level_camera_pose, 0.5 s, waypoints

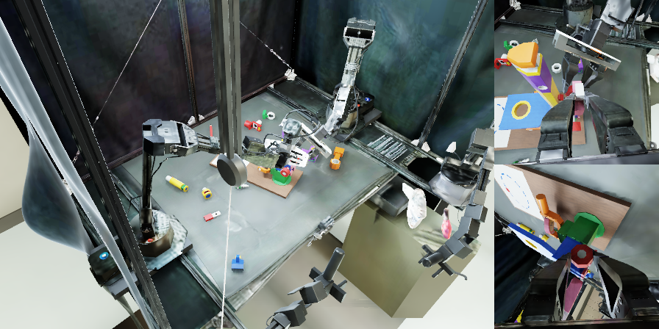R 175 918 953, -65 73 -20, 72 53 -44, 29. L 159 836 900, 44 51 74, 86 0 -51, 11. Camera 1017, 0 71 71, 100 0 0
R544729488435573480572553456029 L540709475544551574586500449011

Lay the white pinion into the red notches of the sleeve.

R544729488435573480572553456000 L539709475547551572585495448000
